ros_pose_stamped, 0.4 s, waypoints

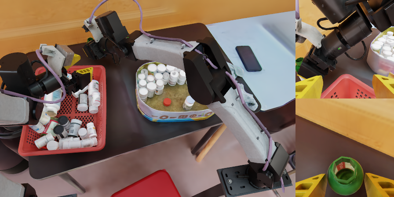R 536 133 65, 63 52 -58, 64 -77 0, 44. L 375 159 149, 59 -79 -15, -80 -60 -2, 57. Camera -59 78 640, 50 -16 -85, -17 -98 8
right_pose: {position: {x: 0.5361, y: 0.1332, z: 0.0651}, orientation: {x: -0.837, y: -0.300, z: -0.430, w: 0.154}}
right_gripper: {position: 0.0437}
left_pose: {position: {x: 0.3749, y: 0.1588, z: 0.1486}, orientation: {x: 0.673, y: -0.347, z: 0.587, w: 0.286}}
left_gripper: {position: 0.0573}

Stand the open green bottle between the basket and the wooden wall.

right_pose: {position: {x: 0.5135, y: 0.1150, z: 0.1661}, orientation: {x: -0.820, y: -0.293, z: -0.462, w: 0.168}}
right_gripper: {position: 0.0444}
left_pose: {position: {x: 0.3754, y: 0.1586, z: 0.1491}, orientation: {x: 0.675, y: -0.350, z: 0.586, w: 0.282}}
left_gripper: {position: 0.0583}
